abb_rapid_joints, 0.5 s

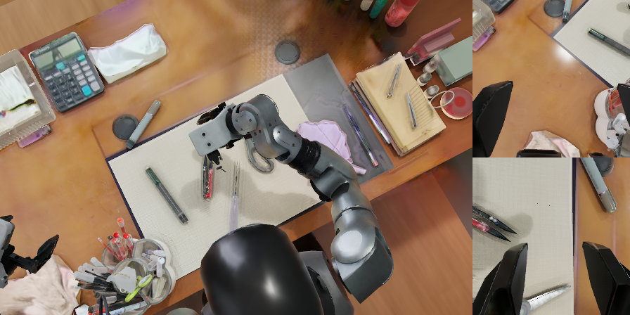R joints -57 -22 23 -4 -32 35 84, 330 -21 104, 25 52 -82, 94 5 32, 41. L joints -124 110 -99 17 -50 30 -80, 264 315 231, 45 -48 -75, -73 -68 0, 81. Camera 107 15 944, 18 -8 -98, -42 -91 0
T_ROB_R: MoveAbsJ [-56.8,-22.5,23.0,-4.4,-32.2,34.9,83.6], vmax, fine, tool0;
T_ROB_R: g_MoveTo 41.4;
T_ROB_L: MoveAbsJ [-123.7,110.2,-99.3,17.4,-49.9,29.8,-80.3], vmax, fine, tool0;
T_ROB_L: g_MoveTo 80.8;

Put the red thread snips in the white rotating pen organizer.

T_ROB_R: MoveAbsJ [-71.9,-18.7,53.2,-4.4,-33.8,27.0,87.6], vmax, fine, tool0;
T_ROB_R: g_MoveTo 42.2;
T_ROB_L: g_MoveTo 81.8;
